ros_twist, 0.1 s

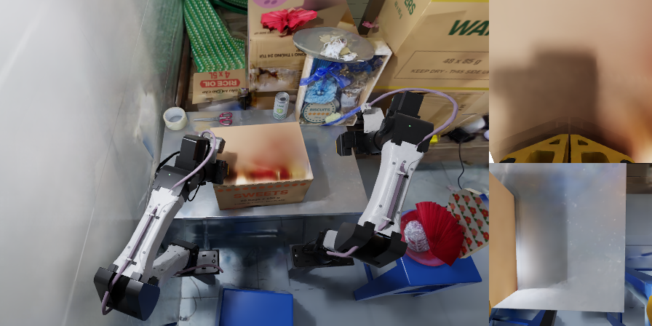R 253 -320 294, 46 0 -89, 0 -100 0, 94. L 246 89 216, 48 -47 -74, -37 -87 31, 0. Camera -141 39 927, 49 -2 -87, -6 -100 -1

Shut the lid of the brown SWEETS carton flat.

right_twist: {linear: {x: 0.000, y: 0.000, z: 0.000}, angular: {x: 0.00, y: 0.00, z: 0.00}}
right_gripper: {position: 0.094}
left_twist: {linear: {x: 0.001, y: -0.003, z: 0.018}, angular: {x: 0.00, y: 0.00, z: 0.00}}
left_gripper: {position: 0.000}
